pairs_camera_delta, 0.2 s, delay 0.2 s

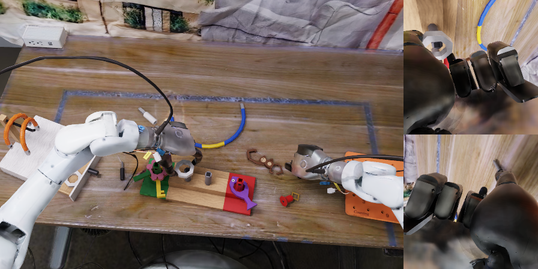R 305 96 1169, 23 7 97, 88 40 -24, 27, tips -1 -143 243, -1 -180 244, 9 -146 145, 33 -145 138, 48 -147 128. L -51 90 1092, -1 52 85, 82 -48 30, 48, tips -41 141 234, -40 200 233, -13 155 133, 7 158 128, 24 168 121. Camera 1105, 0 -52 -86

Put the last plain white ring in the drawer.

R: position x=+0 y=+0 z=+0 rotation rx=+0.1 ry=+0.1 rz=+0.0 grip=+2 thumb thumb_x=+0 thumb_y=+0 thumb_z=+0 index index_x=+0 index_y=+1 index_z=+0 | L: position x=-48 y=-26 z=-14 rotation rx=+0.8 ry=-3.6 rz=-7.4 grip=-48 middle middle_x=+0 middle_y=+0 middle_z=+0
